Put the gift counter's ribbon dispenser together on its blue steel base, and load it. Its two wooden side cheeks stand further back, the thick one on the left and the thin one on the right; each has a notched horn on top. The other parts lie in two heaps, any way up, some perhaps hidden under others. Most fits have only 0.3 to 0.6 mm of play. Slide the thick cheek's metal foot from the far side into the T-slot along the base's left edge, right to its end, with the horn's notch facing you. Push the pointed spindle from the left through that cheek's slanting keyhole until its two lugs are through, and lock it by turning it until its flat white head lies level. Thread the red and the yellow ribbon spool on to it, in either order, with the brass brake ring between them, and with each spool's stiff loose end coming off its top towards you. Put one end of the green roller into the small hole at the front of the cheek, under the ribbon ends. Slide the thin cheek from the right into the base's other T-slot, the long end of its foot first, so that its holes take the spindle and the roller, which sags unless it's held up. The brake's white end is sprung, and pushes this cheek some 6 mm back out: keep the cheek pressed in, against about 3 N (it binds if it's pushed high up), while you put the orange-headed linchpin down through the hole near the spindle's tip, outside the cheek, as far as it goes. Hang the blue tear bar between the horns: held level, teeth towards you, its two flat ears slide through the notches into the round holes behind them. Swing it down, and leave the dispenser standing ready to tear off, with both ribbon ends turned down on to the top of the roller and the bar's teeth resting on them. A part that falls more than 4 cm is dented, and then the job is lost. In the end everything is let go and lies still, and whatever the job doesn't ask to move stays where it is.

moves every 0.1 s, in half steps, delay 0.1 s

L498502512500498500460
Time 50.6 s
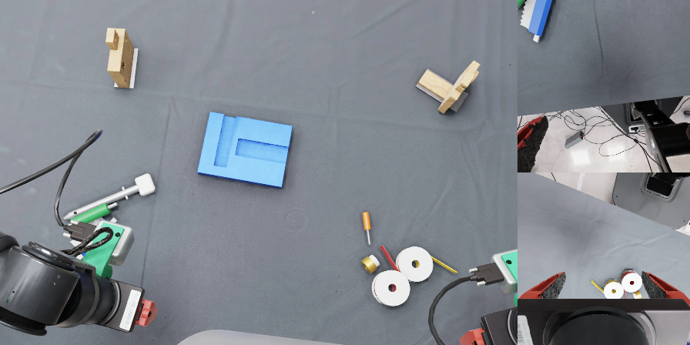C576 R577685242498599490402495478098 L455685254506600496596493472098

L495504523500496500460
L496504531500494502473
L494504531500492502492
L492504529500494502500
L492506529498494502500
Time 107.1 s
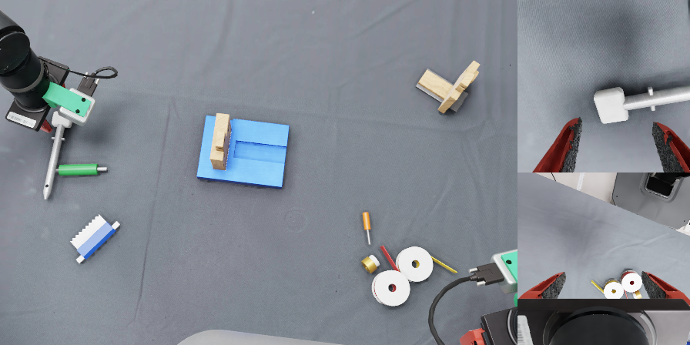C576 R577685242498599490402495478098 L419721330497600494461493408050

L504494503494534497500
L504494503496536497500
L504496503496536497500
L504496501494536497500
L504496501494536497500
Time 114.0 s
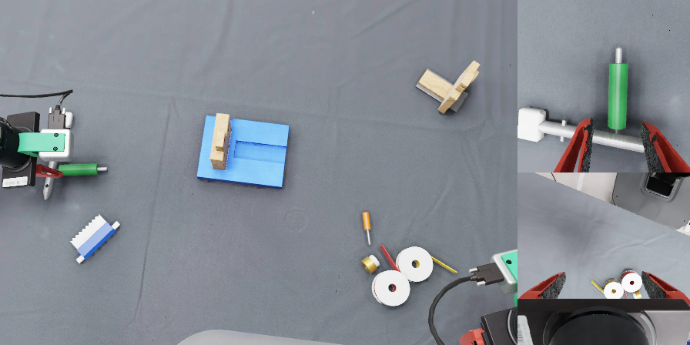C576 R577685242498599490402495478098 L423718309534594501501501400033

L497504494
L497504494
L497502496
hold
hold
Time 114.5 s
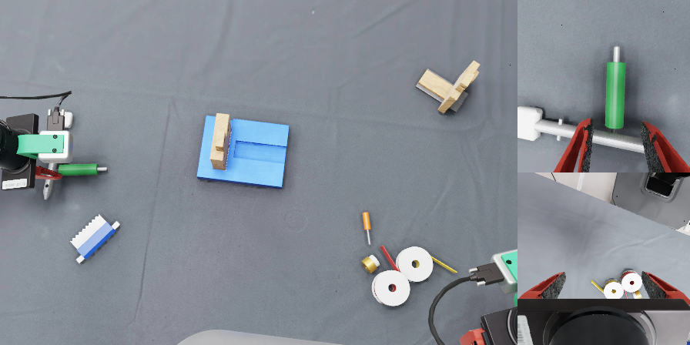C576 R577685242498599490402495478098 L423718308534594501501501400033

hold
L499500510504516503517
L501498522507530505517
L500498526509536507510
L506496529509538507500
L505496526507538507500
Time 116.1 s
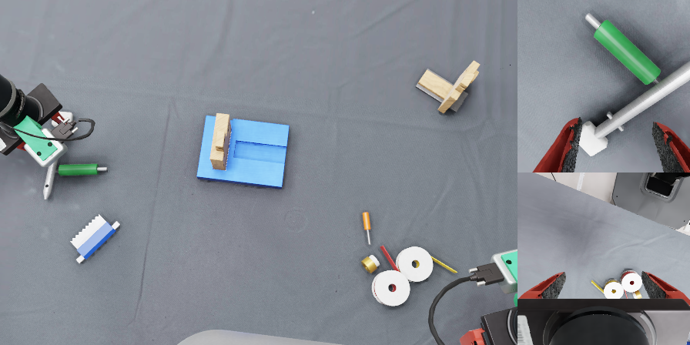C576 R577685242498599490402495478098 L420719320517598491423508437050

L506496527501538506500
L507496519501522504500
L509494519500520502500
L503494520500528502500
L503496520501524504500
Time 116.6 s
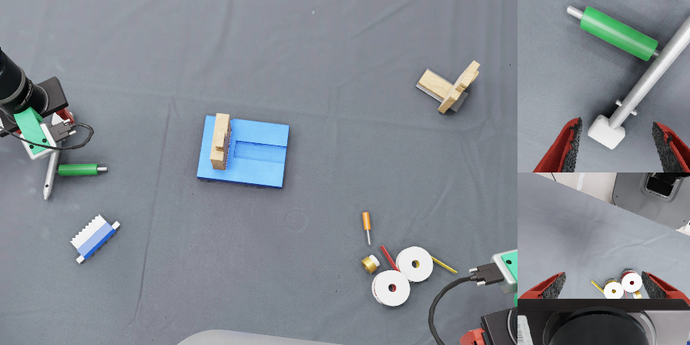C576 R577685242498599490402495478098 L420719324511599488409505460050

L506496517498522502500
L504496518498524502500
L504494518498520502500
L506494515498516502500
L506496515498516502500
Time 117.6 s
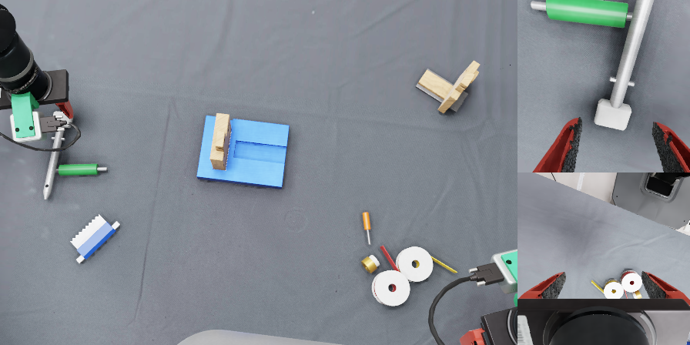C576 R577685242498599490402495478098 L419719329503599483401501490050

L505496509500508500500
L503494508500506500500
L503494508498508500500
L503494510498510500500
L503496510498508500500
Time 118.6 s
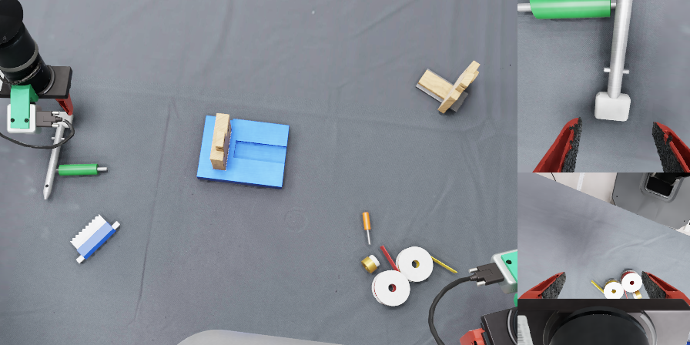C576 R577685242498599490402495478098 L419719331500598481400500504050

L505496509498508500500
L505494507
L506494503
L504494503
L503494504
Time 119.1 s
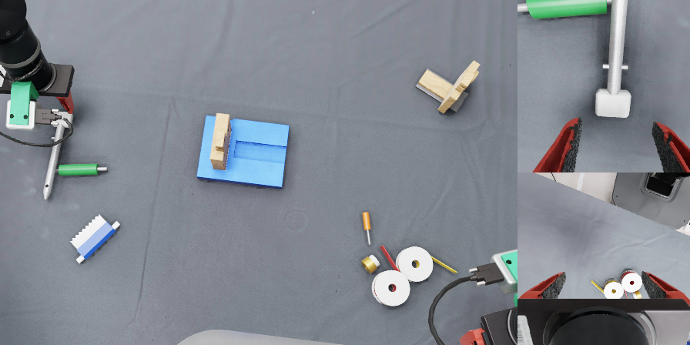C576 R577685242498599490402495478098 L419719332499598480400500507050

L503494504
L503496504
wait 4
L499512496502500500500
L497522492504502497500
L496532488506502497500
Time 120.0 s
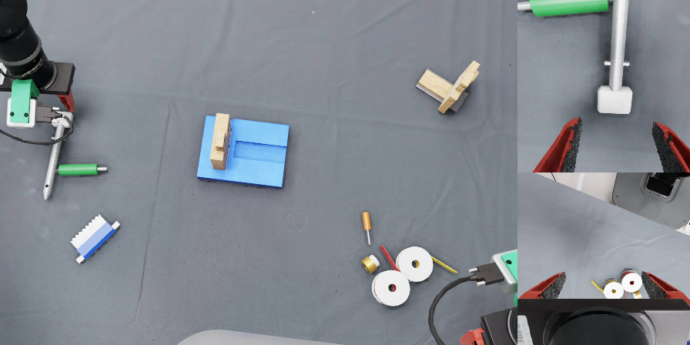C576 R577685242498599490402495478098 L420719333499598481400501508050

L492536485
L488532483502500498500
L495530491
L497530492
L499530494
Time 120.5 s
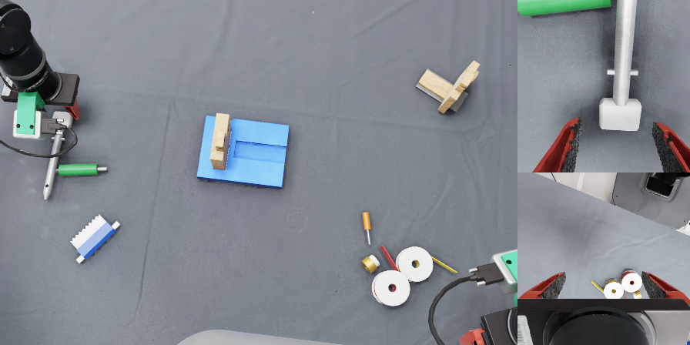C576 R577685242498599490402495478098 L420725331501599483400503509050

L499528496
L503520496
L504512497
L500506498
L500506498
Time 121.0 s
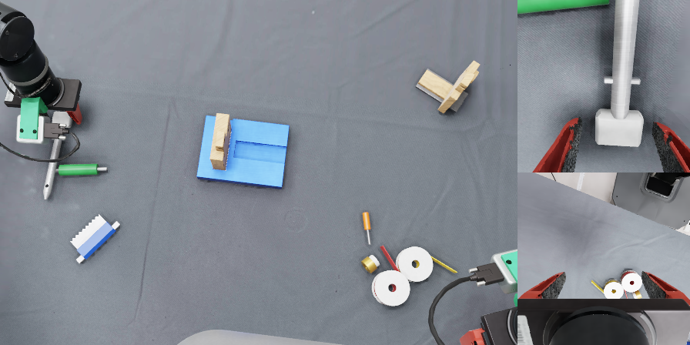C576 R577685242498599490402495478098 L420728331501599483400502509050

L500506498500502502460
L498506498500500502460
L502504498500500500465
L502502498500500500470
L500502498500500500470
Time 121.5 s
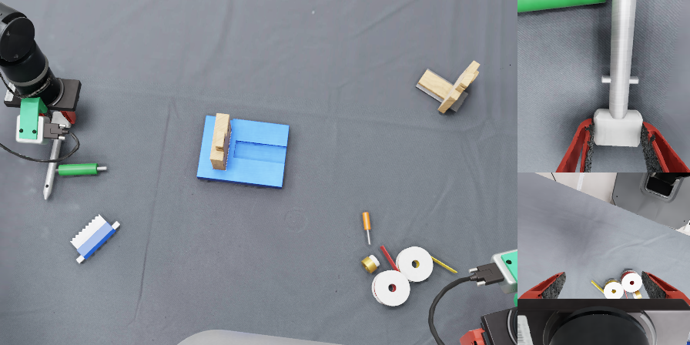C576 R577685242498599490402495478098 L419729331500599483400502509032

L500502498500500500470
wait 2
L500490500
L498478500
L496468501
L494460503
L491454507
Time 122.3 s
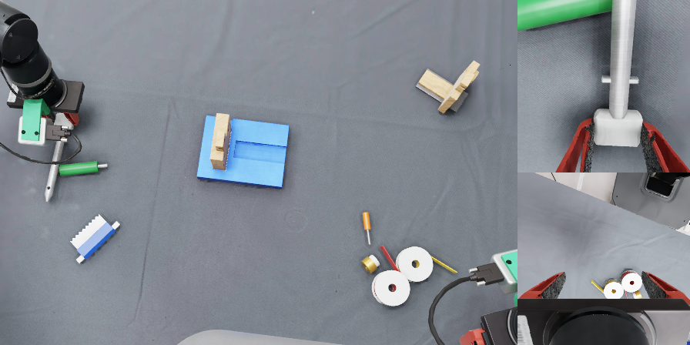C576 R577685242498599490402495478098 L421727330500598483401502511032

L491460509
L493472507
L495482505
L497488504
L497488504
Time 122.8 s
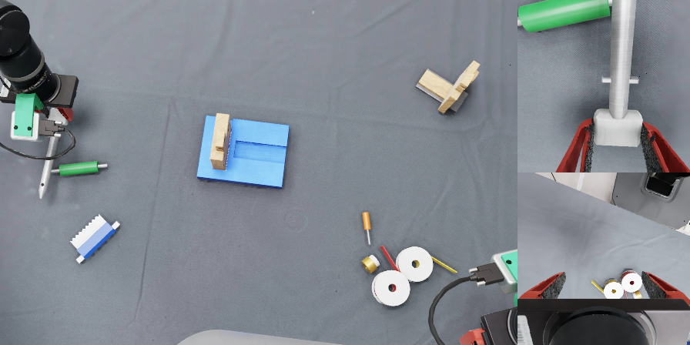C576 R577685242498599490402495478098 L420723330500599483401502511032

L497488504
L497490504
L496494503
hold
hold
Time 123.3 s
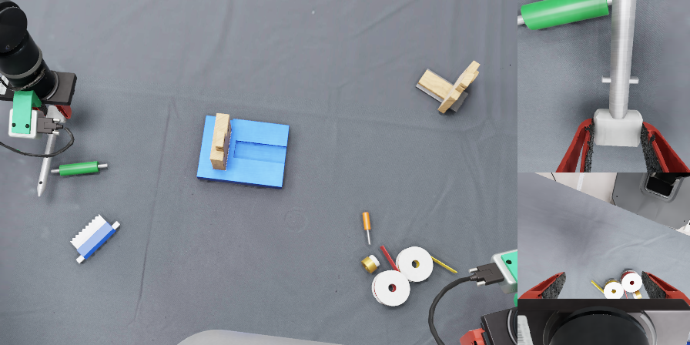C576 R577685242498599490402495478098 L420721331500599483401502510032

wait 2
L504490499509498505490
L510478501519496508490
L512472500523500509490
L506472501525496507490
L508472501525492505490
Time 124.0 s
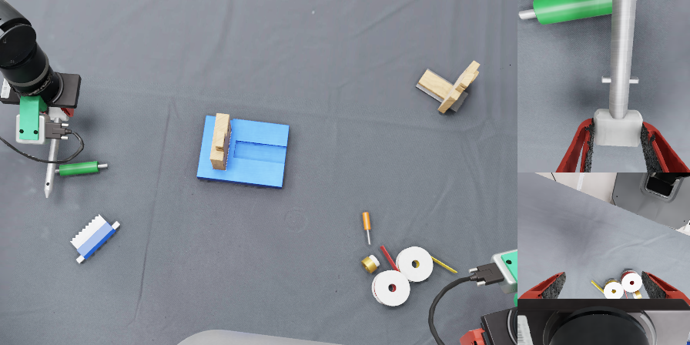C576 R577685242498599490402495478098 L422717330495600495400495506032

L508474499525492503490
L510474501526492500490
L512474500526490499490
L510476499522492499490
L512476498524490497490
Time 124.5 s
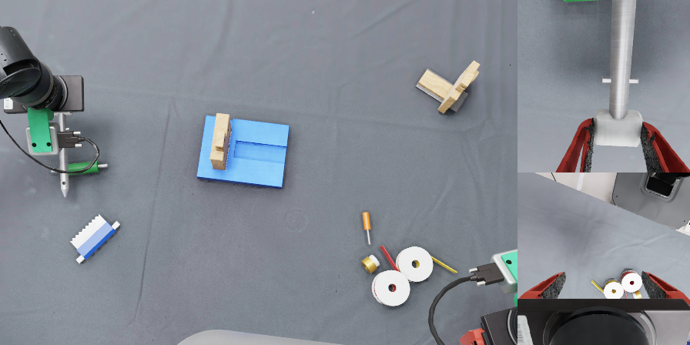C576 R577685242498599490402495478098 L425711330493599515400493495032

L514474498525486493490
L512480496519490493490
L510480497521488491490
L516478498527482488490
L509488493517490492490
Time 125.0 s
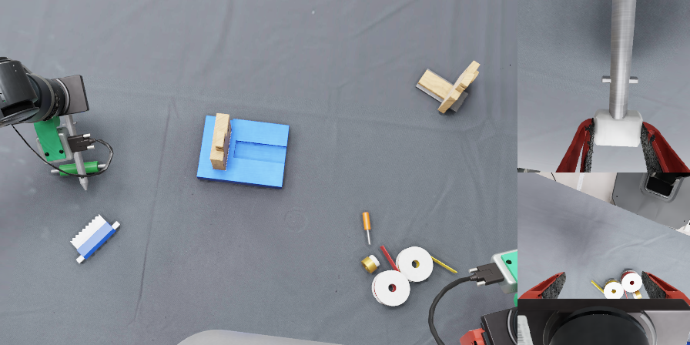C576 R577685242498599490402495478098 L428705331495594534402502480032

L511494492515490490490
L516490496520482485490
L521492493524482481490
L521496491524484481490
L517504490515482480490
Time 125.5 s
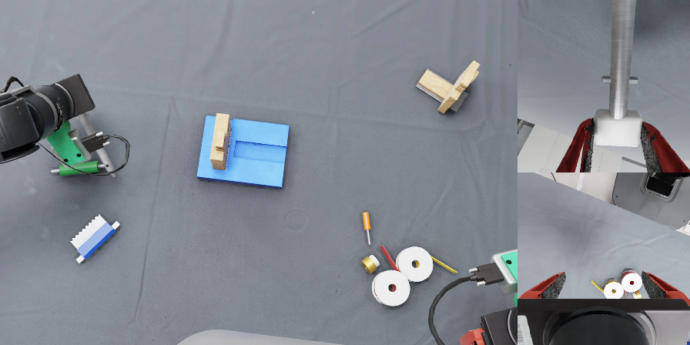C576 R577685242498599490402495478098 L432701331500586552408520467032

L517508488511480478490
L517508492513480478490
L521512491513480476490
L521516491513480474490
L521518489510482472490
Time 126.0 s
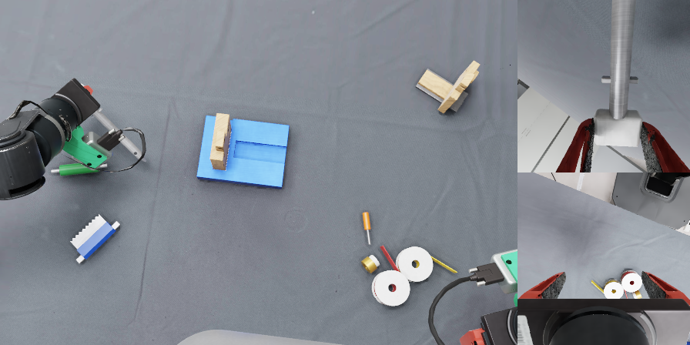C576 R577685242498599490402495478098 L435701331504577563423543453032

L523522489509484475490
L525522489507484477490
L527520488506490481490
L525522491506490481490
L523524493505488477490
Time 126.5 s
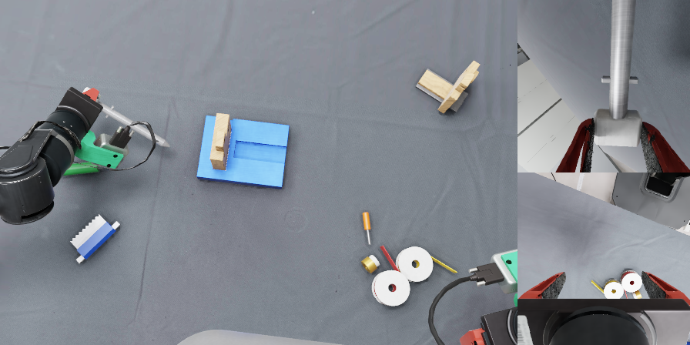C576 R577685242498599490402495478098 L438704330508570571443561445032

L521522493504492481490
L519520493504494483490
L517518494504492481490
L517520494504492483490
L515518494502494486490
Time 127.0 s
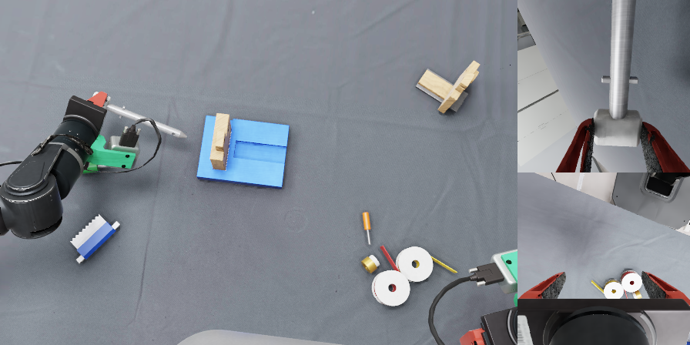C576 R577685242498599490402495478098 L441707329512565575460572444032

L515518494502496488490
L514514496502496488490
L516514496500496488490
L516514496501496490490
L514512496503498490490
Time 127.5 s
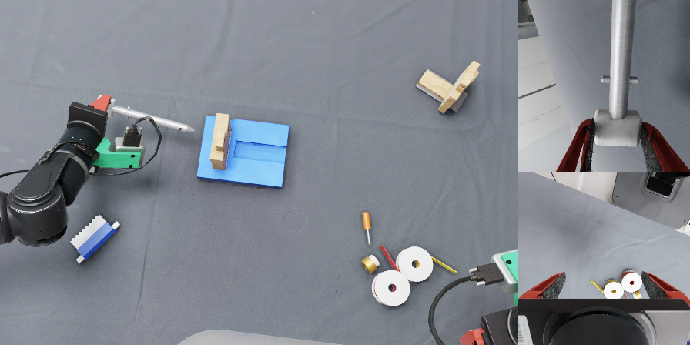C576 R577685242498599490402495478098 L443709329514562577472577443032

L514512496503498492490
L510510497501498494490
L512510496499498494490
L512510496501498494490
L512510496501500494490
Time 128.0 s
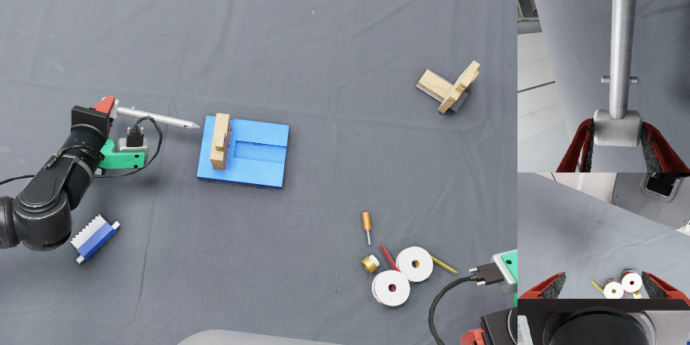C576 R577685242498599490402495478098 L444710329516560579479580443032

L509510495501500494490
L510508497501498494490
L510510497501498494490
L512510496501500492490
L510510497501500492490
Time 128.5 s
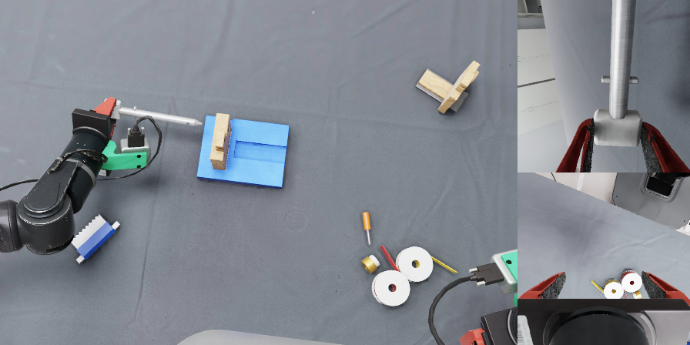C576 R577685242498599490402495478098 L445711328516558580485581444032

L510508497501498494490
L508510497501498494490
L512508496
L508508497
L510504499
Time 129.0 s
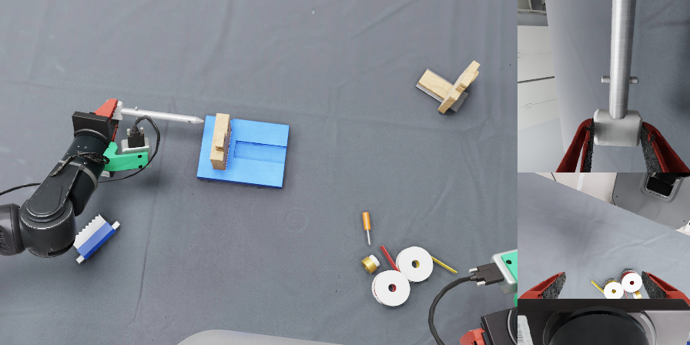C576 R577685242498599490402495478098 L445712328517556581490583444032

L508504499
L508504497
L508504497
L508504497
L504502499
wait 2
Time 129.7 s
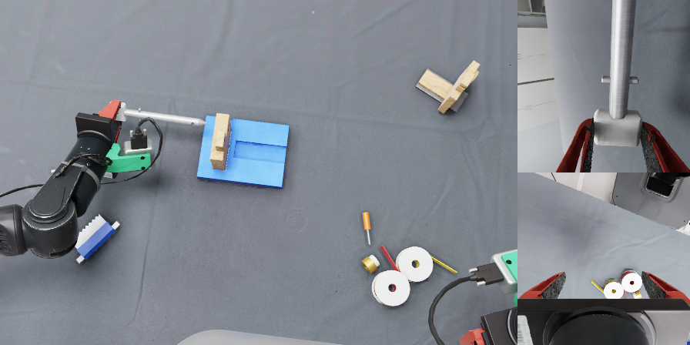C576 R577685242498599490402495478098 L446713328518556581490583444032

hold
L508500497
L513500494
L511500494
L513498494
L513496494
L517496494
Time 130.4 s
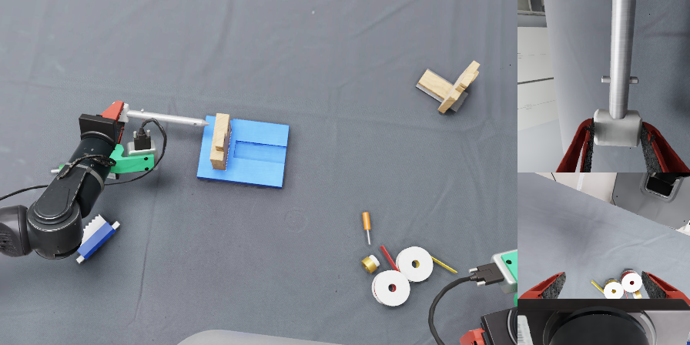C576 R577685242498599490402495478098 L448713328518556581490583444032

L511498494
L508498497
L508498497
L512498496
L514498496
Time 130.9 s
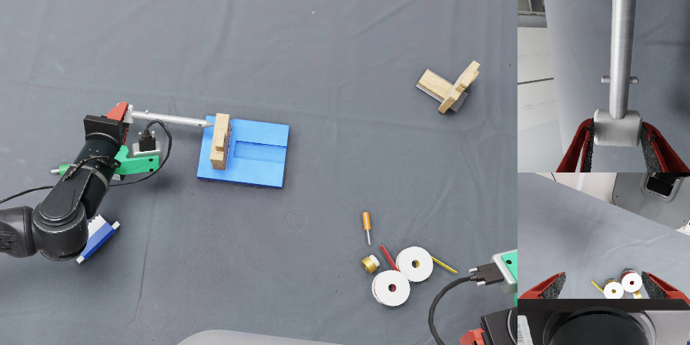C576 R577685242498599490402495478098 L449713327518556581490583444032

L514498496
L512498496
L512498496
L510498497
L510498497
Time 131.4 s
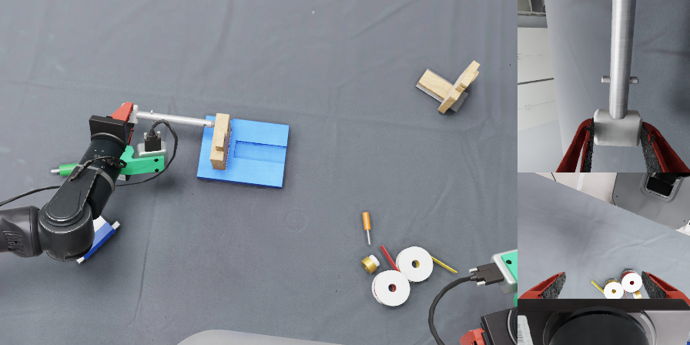C576 R577685242498599490402495478098 L451713327518556581491583444032

L509498495
L509498495
L512498496
L510498497
L508498497
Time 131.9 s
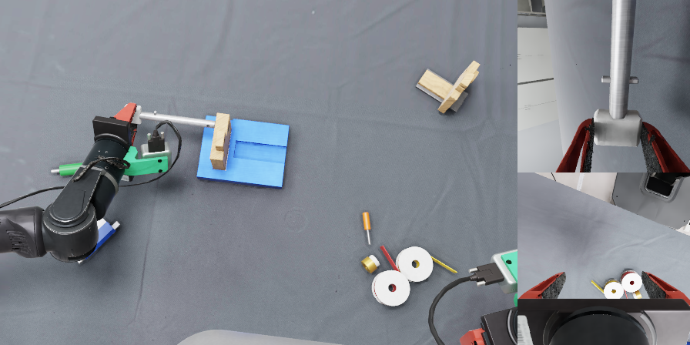C576 R577685242498599490402495478098 L452713327518556581491583444032

L510498497
L510498497
L512498496
L514498496
L516498496
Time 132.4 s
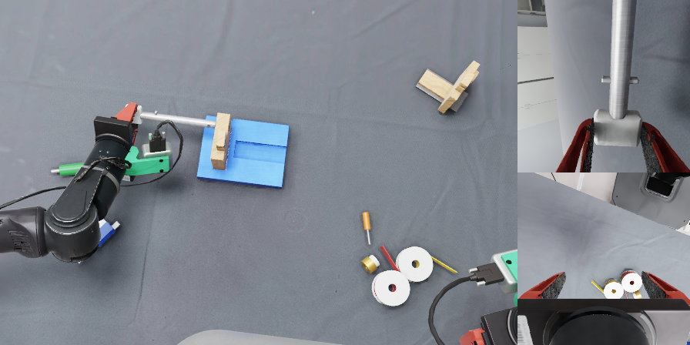C576 R577685242498599490402495478098 L453713327517556581491583444032

L516498496
L514498496
L510498497
L506498497
L506498497
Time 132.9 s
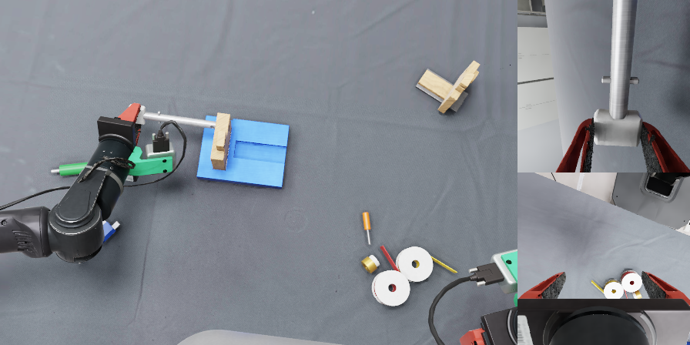C576 R577685242498599490402495478098 L454713327517556581491583444032

L506498497
L504498497
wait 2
L512502496500500498490
L520504495
L529502494
